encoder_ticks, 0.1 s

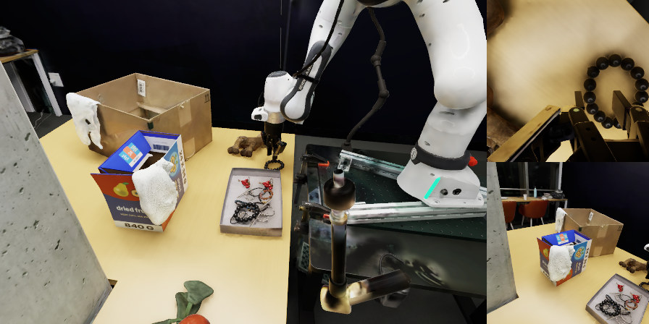R joints -36 40 9 -124 -24 163 -50, 485 -221 47, -1 -1 -100, -68 73 -1, 35. Camera 404 752 683, 17 -80 -57, -98 -21 0
1636,2507,2148,635,1777,3905,1481,35

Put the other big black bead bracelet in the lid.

1622,2537,2155,657,1780,3911,1462,34
